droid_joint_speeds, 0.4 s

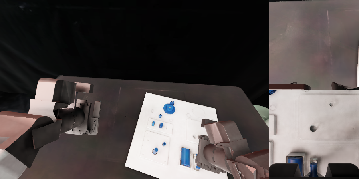R joints 14 83 52 -41 10 26, 260 -196 48, 34 -9 -94, -24 -97 0, 11. L joints -5 84 70 -42 -2 -1, 346 225 139, 56 -2 -83, -5 -100 -1, 74. Camera 192 55 550, 63 0 -78, 4 -100 2

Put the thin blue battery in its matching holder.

[0.00, 0.00, 0.00, 0.00, 0.00, 0.00, 1.00, 0.08, -0.05, -0.04, 0.00, 0.01, 0.02, 0.00]
